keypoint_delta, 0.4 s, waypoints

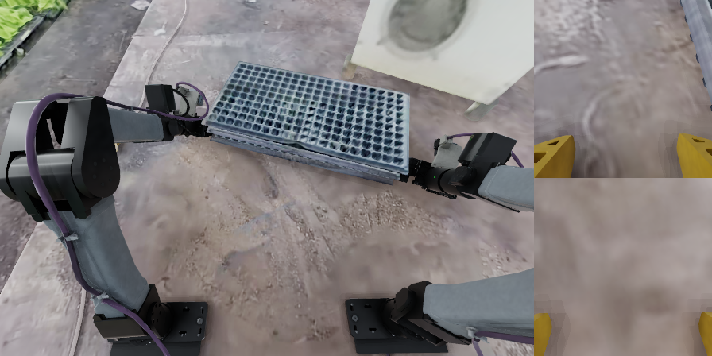R 414 535 289, 9 82 56, 95 10 -31, 92. L -214 532 497, 31 64 70, 94 -11 -32, 61. Camera 553, -1 88 47, 100 2 0

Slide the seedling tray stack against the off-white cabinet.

R525500494460485495470513512 L573498506527493475527508493
